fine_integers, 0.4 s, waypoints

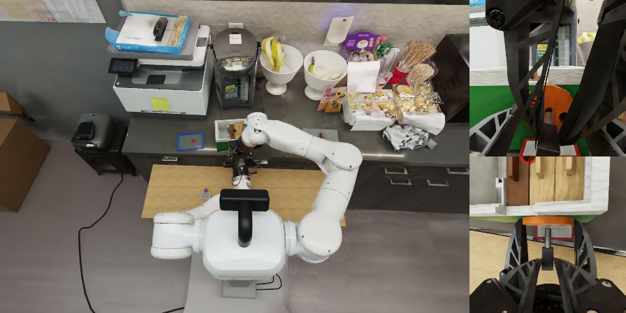R 437 19 69, 16 26 -95, 12 -96 -24, 12. L 474 25 58, 99 10 7, 10 -99 -1, 59. Camera -162 16 1101, 49 2 -87, 3 -100 -1
43723,1889,6857,-28713,-1499,-2533,1197,47390,2514,5810,-20905,-966,-22327,5916

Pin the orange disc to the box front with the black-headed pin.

43905,1863,6999,-28745,-1487,-2466,0,47391,2534,5804,-20916,-981,-22311,1846
